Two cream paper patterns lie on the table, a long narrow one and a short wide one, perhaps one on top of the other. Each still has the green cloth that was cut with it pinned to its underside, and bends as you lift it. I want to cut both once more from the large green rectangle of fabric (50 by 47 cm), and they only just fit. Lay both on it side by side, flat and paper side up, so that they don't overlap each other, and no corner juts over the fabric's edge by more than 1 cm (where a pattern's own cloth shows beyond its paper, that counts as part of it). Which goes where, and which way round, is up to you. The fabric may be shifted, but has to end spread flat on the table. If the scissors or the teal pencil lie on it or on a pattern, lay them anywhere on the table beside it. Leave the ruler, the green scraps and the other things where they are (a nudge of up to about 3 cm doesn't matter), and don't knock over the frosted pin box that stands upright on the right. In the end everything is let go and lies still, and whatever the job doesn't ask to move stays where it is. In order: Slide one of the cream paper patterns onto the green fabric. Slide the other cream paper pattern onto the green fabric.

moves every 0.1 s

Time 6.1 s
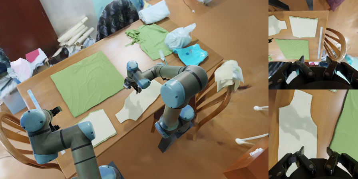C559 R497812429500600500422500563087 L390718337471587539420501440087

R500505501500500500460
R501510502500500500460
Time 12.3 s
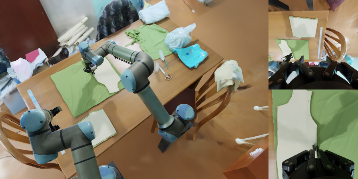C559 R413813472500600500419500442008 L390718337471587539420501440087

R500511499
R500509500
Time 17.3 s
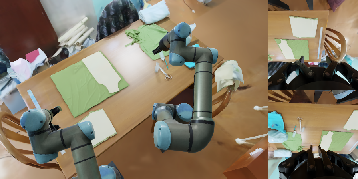C559 R533721447470588536422499437023 L390719338471587539421502438087

L498517516500491494500
L499522520500489492500
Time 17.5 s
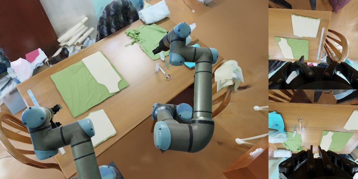C559 R533721447470588536422499437023 L390722341472589537425505434087

L498528524501486491500
L499533527500484489500
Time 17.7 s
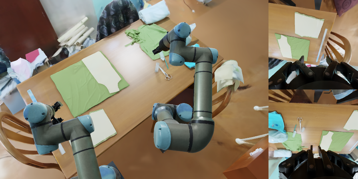C559 R533721447470588536422499437023 L389727345474590535432509427087

L499539529500481489500
L499544530499479488500
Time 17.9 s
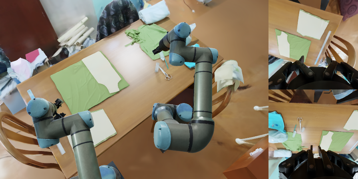C559 R533721447470588536422499437023 L389734350477592532442514420087

L500548530499477488500
L501551529499476487500
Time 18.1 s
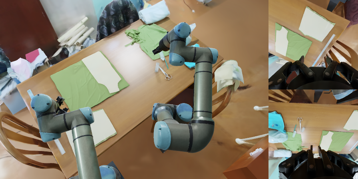C559 R533721447470588536422499437023 L389742356480594529456517412087

L503554528499475487500
L504557526498473487500
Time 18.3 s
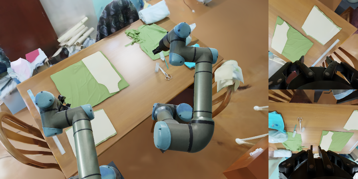C559 R533721447470588536422499437023 L390752361483595525472520406087

L505559524497473488500
L506560521496472488500
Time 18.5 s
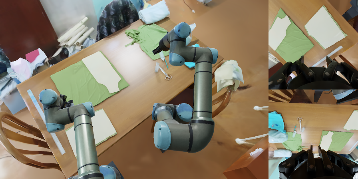C559 R533721447470588536422499437023 L390763365486597520490519402087

L507560517496472489500
L508560514496472490500
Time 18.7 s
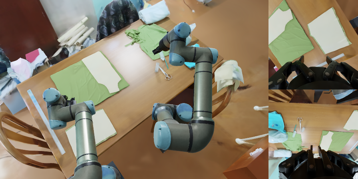C559 R533721447470588536422499437023 L392773368490598516509517402087

L509559511495473492500
L509556508495474493500
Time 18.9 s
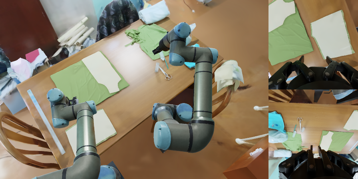C559 R533721447470588536422499437023 L393784370492599512526513404087

L510553505495475493500
L510549503495477494500
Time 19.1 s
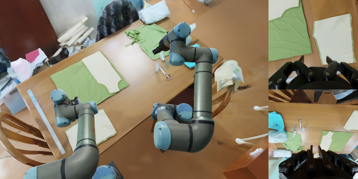C559 R533721447470588536422499437023 L395793371495600508542509410087

L509545501495479495500
L508539500496482496500
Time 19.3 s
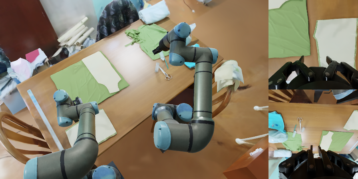C559 R533721447470588536422499437023 L396801371497600504553505415087

L507534498496484497500
L507527498497487498500
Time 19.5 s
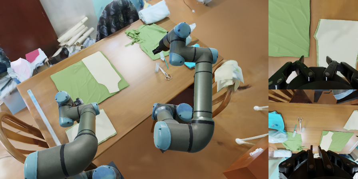C559 R533721447470588536422499437023 L397807371499600502561502421087

L505520498497490498500
L503512498499494499500
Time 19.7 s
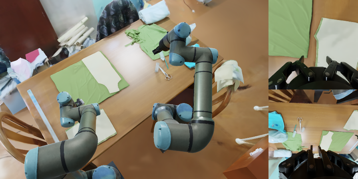C559 R533721447470588536422499437023 L398810370500600500566500425087

L502506499
hold
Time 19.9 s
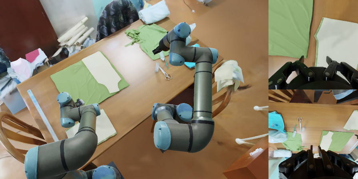C559 R533721447470588536422499437023 L398811370500600500567500426087

hold
hold
hold
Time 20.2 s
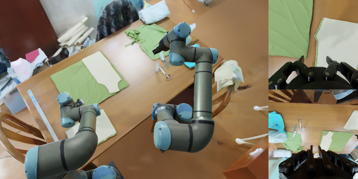C559 R533721447470588536422499437023 L399811370500600500567500426087

L500505500500500500460
L499510500500500500460
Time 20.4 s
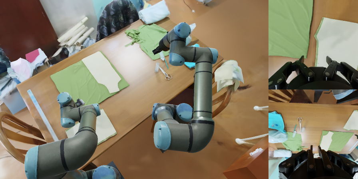C559 R533721447470588536422499437023 L399812370500600500567500426079

L499515500500500500460
L500516500499500500463
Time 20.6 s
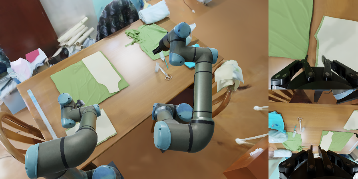C559 R533721447470588536422499437023 L398815370500600500567500426052

L500516500499500500478
L500512500500500500487
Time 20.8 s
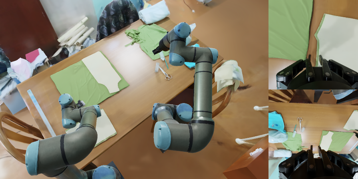C559 R533721447470588536422499437023 L398817370500600500567500426035

L500509500
L500504500500500500466
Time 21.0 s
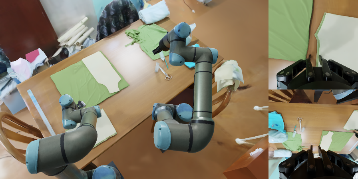C559 R533721447470588536422499437023 L398819370500600500567500426034

L500502500500500500466
L500500500500500500466
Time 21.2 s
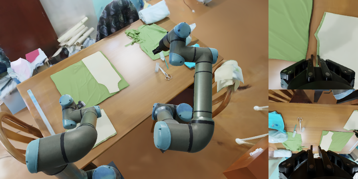C559 R533721447470588536422499437023 L398819370500600500567500426013

L500500500500500500482
L500500500500500500492
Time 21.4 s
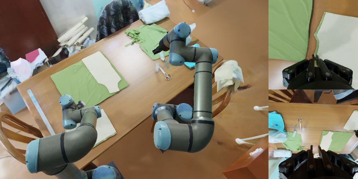C559 R533721447470588536422499437023 L398819370500600500567500426009

L500500500500500500492
L500494501500500500492
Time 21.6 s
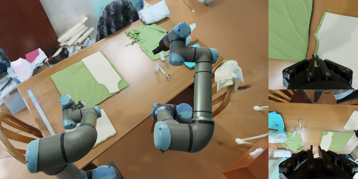C559 R533721447470588536422499437023 L398819370500600500567500426009

L500488500
L500483500
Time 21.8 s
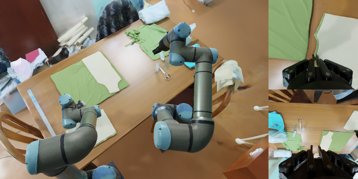C559 R533721447470588536422499437023 L399817370500600499567500426009

L500482500
L499483501
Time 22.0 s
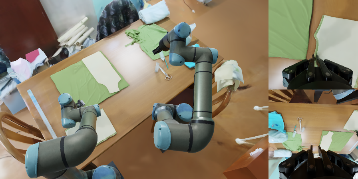C559 R533721447470588536422499437023 L399814370500600499567500426009

L499482501
L499482501
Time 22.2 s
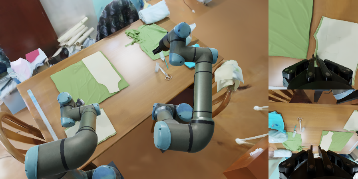C559 R533721447470588536422499437023 L399811370500600499567500426009

L500486500
L500492501
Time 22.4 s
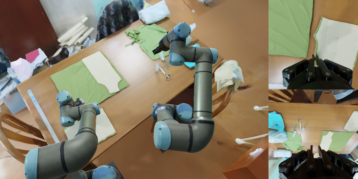C559 R533721447470588536422499437023 L399809370500600500567500426009

L500497500
L499499501
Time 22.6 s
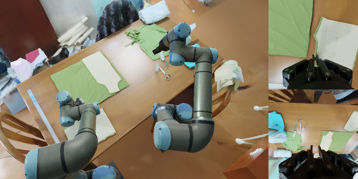C559 R533721447470588536422499437023 L399808370500600500567500426009

L500499501
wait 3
L499499502500501500492
L499498509500505500492
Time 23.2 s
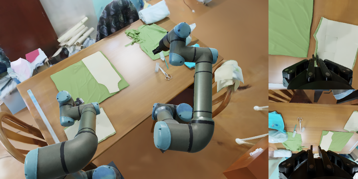C559 R533721447470588536422499437023 L398808371500600500566500425009

L499497520500510500492
L499496531500515500492
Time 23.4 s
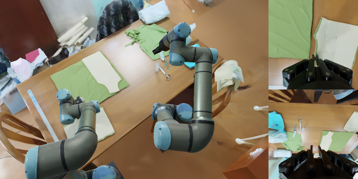C559 R533721447470588536422499437023 L398807375500600500561500421009

L499495540500519500492
L500495548500524500492
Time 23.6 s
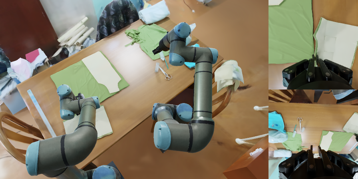C559 R533721447470588536422499437023 L398806382500600500551500414009

L501495555499527500492
L502496560499530500492
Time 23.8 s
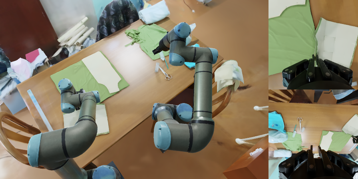C559 R533721447470588536422499437023 L398805393500600500535500406009

L503497563500532500492
L505499565500534499492
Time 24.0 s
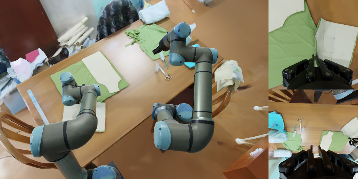C559 R533721447470588536422499437023 L398804404500600500515500401009

L508500566500534499492
L509501565499534500492
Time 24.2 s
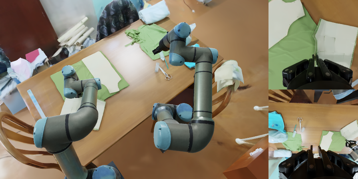C559 R533721447470588536422499437023 L400804416500600500494500400009

L511503563500534500492
L511505560500534500492
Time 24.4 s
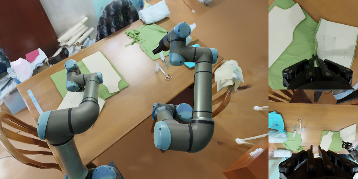C559 R533721447470588536422499437023 L402804428500600500472500404009

L512507555500532500492
L513507550500529500492
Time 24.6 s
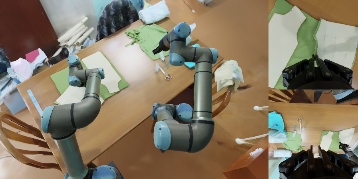C559 R533721447470588536422499437023 L404805438500600500454500411009

L513507544500526500492
L512507537499523500492
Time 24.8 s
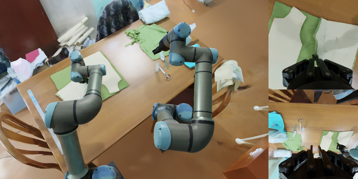C559 R533721447470588536422499437023 L406806446500600500440500420009

L510507530499519500492
L507506522500514500492
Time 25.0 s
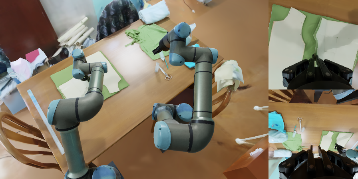C559 R533721447470588536422499437023 L408807451500600500431500427009

L504505513500508500492
L502503505500504500492
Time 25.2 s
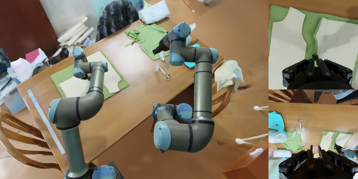C559 R533721447470588536422499437023 L408808453500600500428500430009

L501502501
hold
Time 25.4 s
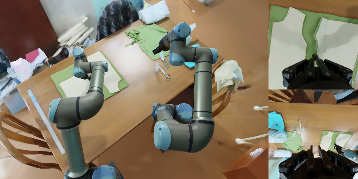C559 R533721447470588536422499437023 L408808453500600500428500431009

hold
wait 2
L500507500
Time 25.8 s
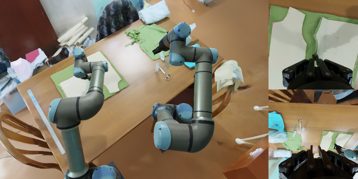C559 R533721447470588536422499437023 L408808453500600500428500431009

L500512500
L500515500
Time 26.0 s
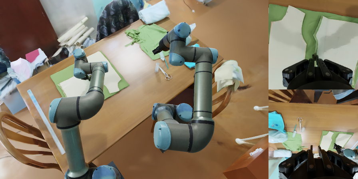C559 R533721447470588536422499437023 L408810453500600500428500431009

L500514500
L500513500
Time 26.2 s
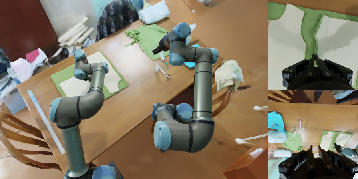C559 R533721447470588536422499437023 L408812453500600500428500431009

L500510500
L500508499
